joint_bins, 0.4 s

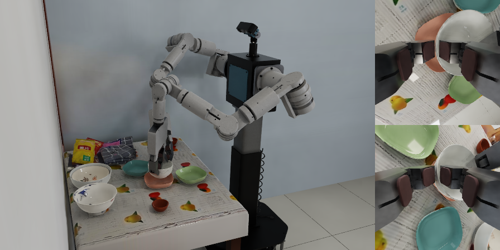R joints 16 109 107 51 -148 -42 46, 536 110 79, 6 59 -80, 73 52 44, 15. L joints -148 -91 131 -71 -47 107 -11, 609 190 78, 1 -21 -98, -62 -77 16, 16. Camera 993 1673 881, -32 -88 -34, -94 35 0

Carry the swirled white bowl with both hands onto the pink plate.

119 132 127 119 128 132 130 37 128 131 128 136 129 123 137 38
